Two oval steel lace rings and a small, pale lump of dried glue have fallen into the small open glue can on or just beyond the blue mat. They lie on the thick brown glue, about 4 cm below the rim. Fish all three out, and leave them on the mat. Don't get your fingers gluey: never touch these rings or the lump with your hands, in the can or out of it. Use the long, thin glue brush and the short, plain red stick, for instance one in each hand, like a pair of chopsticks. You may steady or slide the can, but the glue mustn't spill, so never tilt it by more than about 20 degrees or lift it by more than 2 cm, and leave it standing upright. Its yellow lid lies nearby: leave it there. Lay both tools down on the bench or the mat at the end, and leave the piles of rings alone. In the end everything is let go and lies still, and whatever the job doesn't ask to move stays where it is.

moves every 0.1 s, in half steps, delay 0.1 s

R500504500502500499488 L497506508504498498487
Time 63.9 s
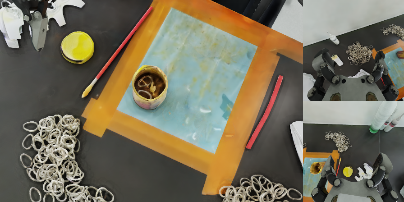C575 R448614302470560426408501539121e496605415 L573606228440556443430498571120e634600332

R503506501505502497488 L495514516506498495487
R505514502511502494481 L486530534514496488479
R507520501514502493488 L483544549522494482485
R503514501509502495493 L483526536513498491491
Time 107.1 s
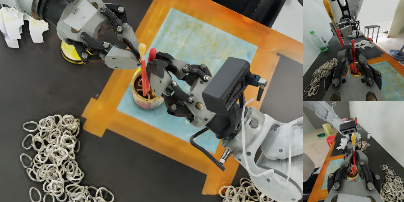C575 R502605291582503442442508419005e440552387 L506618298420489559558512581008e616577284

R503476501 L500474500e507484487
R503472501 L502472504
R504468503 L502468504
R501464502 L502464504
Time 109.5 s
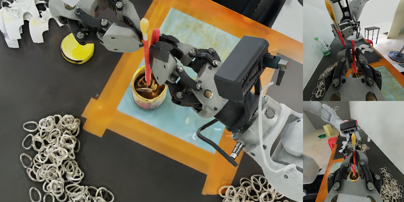C575 R502593292582502443443508419005e438547393 L507605298420489559558512581008e622571280

hold
R498498496 L503500505
R495498494 L506500508
R494500492 L507502510
R495500494 L507502510
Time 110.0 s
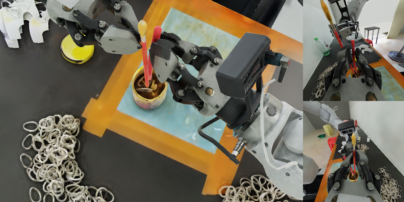C575 R501592291582502442442507419005e438547393 L507605299420489559558512581008e623571280

L505502509
L502502504
hold
hold
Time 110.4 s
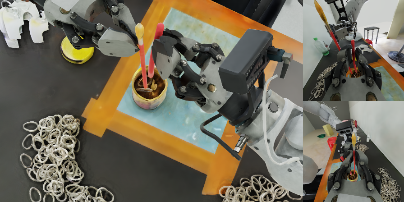C575 R501592290582502442442507419005e438547391 L508605300420489559558512581008e624571280

hold
R501500497502496499496 L501502502500496500493
R501500497502494499496 L499502503498494501493
R501500493503486501496 L498500505498484501493
R500500491503478501496 L494498505496476500493
R499500485504476503496 L497498511496472500493
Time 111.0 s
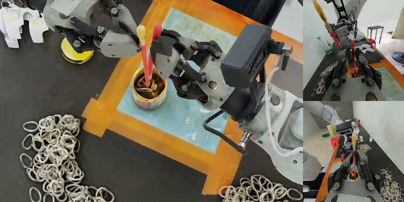C575 R502592290587503452452510413005e439547386 L507606301414490550549514586008e628572282

R502502486504474503496 L495496512495470503493
R502502486504472503496 L496498513495470503493
R502506486505474502496 L494500514496470500493
R502516486505476502496 L495508512496470500493
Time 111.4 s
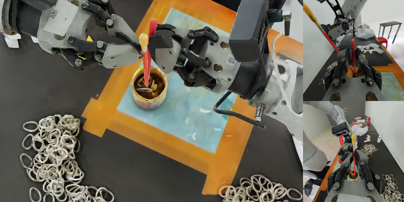C575 R503591287595502469469513406005e444546373 L505606302405492530528519594008e634574285

R503530492505474506496 L495516512496472502493
R500542496504482507496 L496530509498482501493
R499550498504488507496 L496538509500490500493
R498548501504494503496 L498542501499494498493e493526522
